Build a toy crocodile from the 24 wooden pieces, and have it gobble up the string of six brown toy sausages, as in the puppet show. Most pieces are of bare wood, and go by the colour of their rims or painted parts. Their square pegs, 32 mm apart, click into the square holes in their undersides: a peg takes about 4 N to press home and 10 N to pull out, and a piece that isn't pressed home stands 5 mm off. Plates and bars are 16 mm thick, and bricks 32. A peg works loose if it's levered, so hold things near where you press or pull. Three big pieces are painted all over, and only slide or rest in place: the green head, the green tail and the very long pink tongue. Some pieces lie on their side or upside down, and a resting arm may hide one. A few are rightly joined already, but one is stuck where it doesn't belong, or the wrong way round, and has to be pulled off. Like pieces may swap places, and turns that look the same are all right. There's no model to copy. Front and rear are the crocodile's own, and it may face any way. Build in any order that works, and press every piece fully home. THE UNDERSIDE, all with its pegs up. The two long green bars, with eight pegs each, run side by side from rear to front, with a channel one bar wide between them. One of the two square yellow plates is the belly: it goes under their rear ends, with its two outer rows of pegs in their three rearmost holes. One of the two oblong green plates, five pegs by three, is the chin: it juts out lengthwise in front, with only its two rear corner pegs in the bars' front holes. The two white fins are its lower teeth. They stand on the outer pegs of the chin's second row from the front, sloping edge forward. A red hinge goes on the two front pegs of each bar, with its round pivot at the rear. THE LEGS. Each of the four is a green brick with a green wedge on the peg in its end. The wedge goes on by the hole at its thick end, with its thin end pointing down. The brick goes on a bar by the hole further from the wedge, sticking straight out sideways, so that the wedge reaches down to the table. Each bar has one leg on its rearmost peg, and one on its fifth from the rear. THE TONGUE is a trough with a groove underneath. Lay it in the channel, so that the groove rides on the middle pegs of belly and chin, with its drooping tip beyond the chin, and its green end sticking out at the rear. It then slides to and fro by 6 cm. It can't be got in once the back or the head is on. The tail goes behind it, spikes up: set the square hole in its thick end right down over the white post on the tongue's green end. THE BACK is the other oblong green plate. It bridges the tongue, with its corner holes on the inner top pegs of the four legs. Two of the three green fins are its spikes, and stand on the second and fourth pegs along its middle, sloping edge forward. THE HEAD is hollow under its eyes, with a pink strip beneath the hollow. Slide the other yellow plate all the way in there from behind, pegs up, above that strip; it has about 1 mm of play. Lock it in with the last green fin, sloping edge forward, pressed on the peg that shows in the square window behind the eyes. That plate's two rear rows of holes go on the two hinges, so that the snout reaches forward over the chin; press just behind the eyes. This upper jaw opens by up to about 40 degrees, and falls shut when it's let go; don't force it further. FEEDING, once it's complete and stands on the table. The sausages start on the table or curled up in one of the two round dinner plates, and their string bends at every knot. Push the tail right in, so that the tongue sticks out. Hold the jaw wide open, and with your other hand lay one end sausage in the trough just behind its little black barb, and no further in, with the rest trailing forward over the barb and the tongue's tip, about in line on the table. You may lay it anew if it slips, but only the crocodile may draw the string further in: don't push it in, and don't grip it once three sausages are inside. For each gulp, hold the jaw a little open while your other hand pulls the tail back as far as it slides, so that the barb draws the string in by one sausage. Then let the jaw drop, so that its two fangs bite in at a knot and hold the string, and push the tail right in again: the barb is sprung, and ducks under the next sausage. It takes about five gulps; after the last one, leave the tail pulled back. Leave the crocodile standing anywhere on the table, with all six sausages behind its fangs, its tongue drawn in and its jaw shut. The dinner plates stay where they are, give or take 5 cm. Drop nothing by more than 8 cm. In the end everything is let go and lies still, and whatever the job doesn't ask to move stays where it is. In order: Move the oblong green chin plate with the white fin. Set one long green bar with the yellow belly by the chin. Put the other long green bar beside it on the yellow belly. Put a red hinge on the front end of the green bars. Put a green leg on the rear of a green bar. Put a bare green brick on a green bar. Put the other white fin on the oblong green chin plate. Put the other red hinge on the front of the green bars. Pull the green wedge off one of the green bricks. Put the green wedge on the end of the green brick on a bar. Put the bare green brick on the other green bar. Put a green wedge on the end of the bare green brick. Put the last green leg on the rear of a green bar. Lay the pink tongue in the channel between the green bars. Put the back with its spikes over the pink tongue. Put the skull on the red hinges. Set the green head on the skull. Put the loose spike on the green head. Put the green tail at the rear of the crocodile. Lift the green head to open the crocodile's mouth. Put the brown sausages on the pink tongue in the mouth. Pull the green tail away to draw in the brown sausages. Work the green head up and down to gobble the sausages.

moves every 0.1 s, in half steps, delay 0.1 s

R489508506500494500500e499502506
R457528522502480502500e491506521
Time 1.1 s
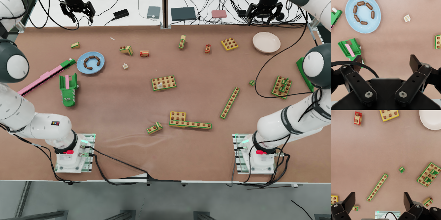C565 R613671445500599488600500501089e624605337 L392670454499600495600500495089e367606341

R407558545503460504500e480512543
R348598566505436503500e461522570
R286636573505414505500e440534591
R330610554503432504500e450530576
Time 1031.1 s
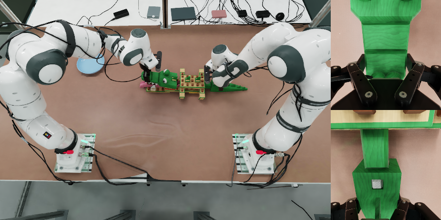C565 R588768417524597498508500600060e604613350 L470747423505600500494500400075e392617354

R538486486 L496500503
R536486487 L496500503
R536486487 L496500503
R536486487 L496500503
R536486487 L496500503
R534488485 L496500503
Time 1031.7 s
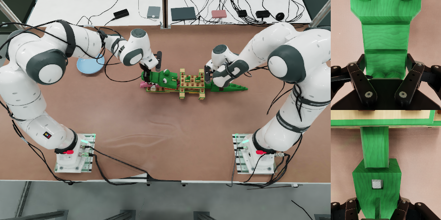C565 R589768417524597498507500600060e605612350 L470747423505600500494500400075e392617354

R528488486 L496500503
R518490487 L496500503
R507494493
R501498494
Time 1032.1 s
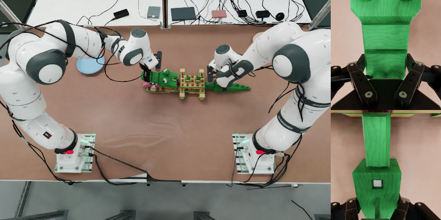C565 R593766416525597498506500600060e607611349 L470747423505600500493500400075e392617354

R501502496
R501504496
R502504498
R502504498
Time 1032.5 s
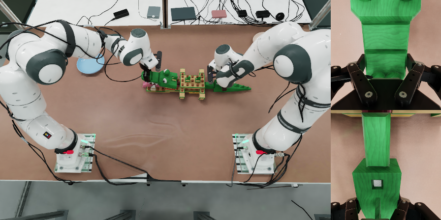C565 R593766416525597498507500600060e608611348 L470746423505600500493501400075e392617354

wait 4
R508504501 L496510501499500492490
R517504504 L496520501500500486490
R517504504 L494530499497500478490
R515504504 L492534497496498474490
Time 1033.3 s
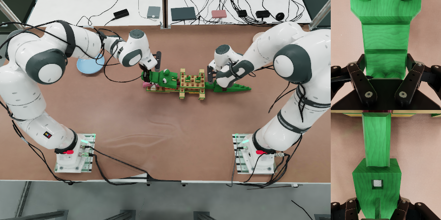C565 R593766415526597498507500600060e608611348 L469749424510600501492502400075e391617355

R515504506 L493536497496498474490
R515504506 L493536497496498474490
R515504506 L495526497495498482514
R515504506 L497520496495498491513
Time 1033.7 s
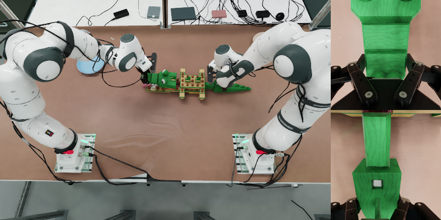C565 R593766415526597498507500600060e608611348 L469753424522598501493503400075e389617356

R515504506 L497514496495498495513
R515504506 L499512496495500497509
R515504506 L513510490495500497500
R515504506 L522508483495500495500
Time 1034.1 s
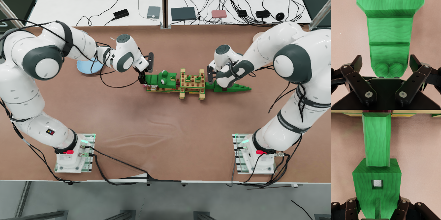C565 R593766415526597498507500600060e608611348 L465754426522598501494503400088e388617357

R515504506 L526506482495500495500
R515504506 L520506487
R515504506 L513508494
R515504506 L508508499
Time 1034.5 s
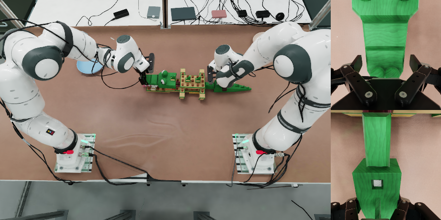C565 R593766415526597498507500600060e608611348 L468753423524597499494501400088e388617357

R515504506 L505508503
R515504506 L503506506
R515504506 L503506506
R515504506 L503502506
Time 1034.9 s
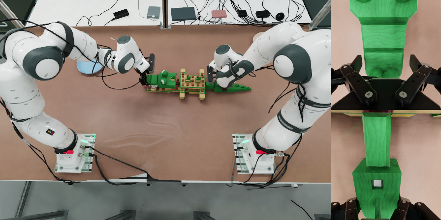C565 R593766415526597498507500600060e608611348 L468754423524597499494501400088e388617357

R515504506 L503500506
R515508506 L499486506
R515510506 L497472505
R513512506 L490450503
